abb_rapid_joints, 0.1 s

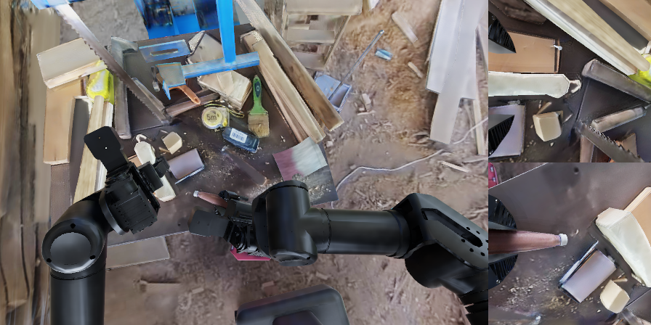R joints -74 0 78 -80 -84 69 -38, 488 160 30, 48 28 -83, 81 -50 30, 29. L joints -57 43 -33 -81 124 58 84, 597 324 114, 48 14 -87, 29 -96 0, 69. Camera 391 121 755, 26 -6 -96, -22 -98 0
T_ROB_R: MoveAbsJ [-73.9,-0.5,77.6,-79.9,-84.2,68.8,-38.4], vmax, fine, tool0;
T_ROB_R: g_MoveTo 28.5;
T_ROB_L: MoveAbsJ [-56.6,42.6,-32.6,-81.3,123.5,58.1,83.6], vmax, fine, tool0;
T_ROB_L: g_MoveTo 69.2;

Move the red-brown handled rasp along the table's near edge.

T_ROB_R: MoveAbsJ [-73.3,-0.8,78.1,-80.0,-83.4,67.9,-38.4], vmax, fine, tool0;
T_ROB_R: g_MoveTo 49.3;
T_ROB_L: g_MoveTo 70.0;
